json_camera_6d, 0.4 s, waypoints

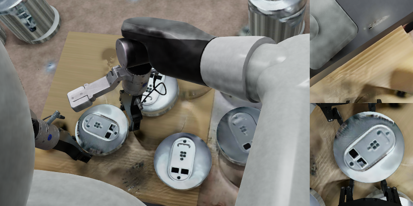R -66 33 943, -16 54 83, -38 -81 45, 55. L -185 110 923, 30 28 91, -68 -61 41, 56. Camera 869, -18 -41 -89
{"right": {"position": [-0.066, 0.033, 0.943], "rotation": [-0.911, 0.245, -0.331, -0.381, -0.808, 0.450], "gripper": 0.055}, "left": {"position": [-0.185, 0.110, 0.923], "rotation": [-0.669, 0.743, -0.001, -0.678, -0.610, 0.410], "gripper": 0.056}}

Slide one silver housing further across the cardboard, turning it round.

{"right": {"position": [-0.090, 0.024, 0.945], "rotation": [-0.956, 0.050, -0.289, -0.177, -0.883, 0.434], "gripper": 0.053}, "left": {"position": [-0.205, 0.071, 0.940], "rotation": [-0.802, 0.591, 0.092, -0.501, -0.747, 0.437], "gripper": 0.052}}
